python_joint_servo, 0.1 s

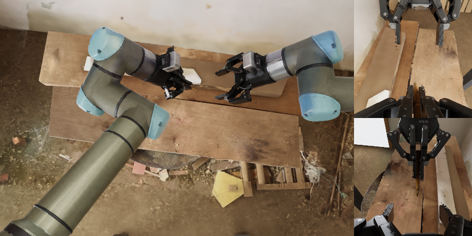R joints 88 -66 87 -109 -45 88, 639 -98 230, 0 71 -71, 100 0 0, 73. L joints 59 -59 82 -137 -123 -127, 645 0 215, -1 -63 -77, -100 0 1, 10. Camera 336 25 973, 26 0 -97, 0 -100 0
right.servo_j([1.535, -1.151, 1.524, -1.905, -0.793, 1.531])
right.gripper.move(0.073)
left.servo_j([1.032, -1.022, 1.434, -2.390, -2.148, -2.220])
left.gripper.move(0.010)

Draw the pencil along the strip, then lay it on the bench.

right.servo_j([1.524, -1.157, 1.516, -1.878, -0.795, 1.516])
left.servo_j([1.059, -1.036, 1.442, -2.372, -2.158, -2.192])
left.gripper.move(0.000)
